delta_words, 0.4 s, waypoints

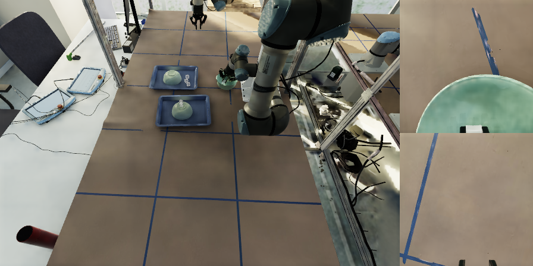R -13 822 1633, 0 100 0, 98 0 22, 30. L 172 951 1148, -23 93 29, 91 31 -28, 21. Camera 999, 0 81 59, 100 0 0

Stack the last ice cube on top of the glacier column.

R right 0 close 1 L right 3 up 73 near 1 tipaway 0 close 21
